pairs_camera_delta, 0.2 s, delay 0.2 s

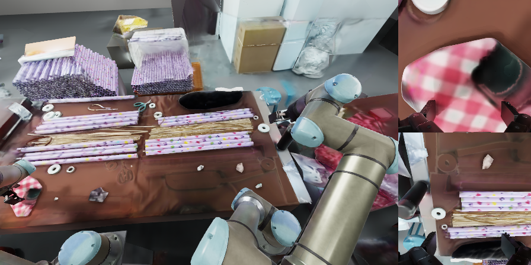R 349 -51 728, -5 20 98, -99 8 -7, 88. L -982 336 931, -10 50 86, 63 70 -34, 87. Camera 955, -1 -62 -79

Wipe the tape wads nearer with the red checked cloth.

L: position x=+6 y=+2 z=-1 rotation rx=+0.0 ry=-0.6 rz=-0.7
